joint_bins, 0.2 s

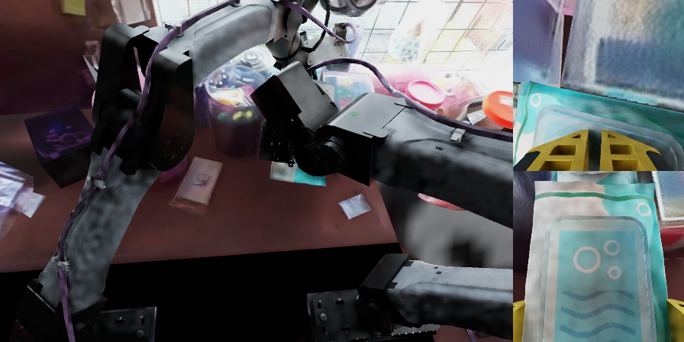R joints 39 65 43 -38 31 42, 259 -128 132, 66 -13 -74, -19 -98 0, 82. L joints -40 140 133 -50 11 50, 442 -176 114, 28 -49 -83, -95 -3 -31, 4. Camera -74 2 555, 55 -10 -83, -9 -99 6

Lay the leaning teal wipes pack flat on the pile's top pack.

116 138 135 129 118 120 195 128 128 128 128 128 128 10
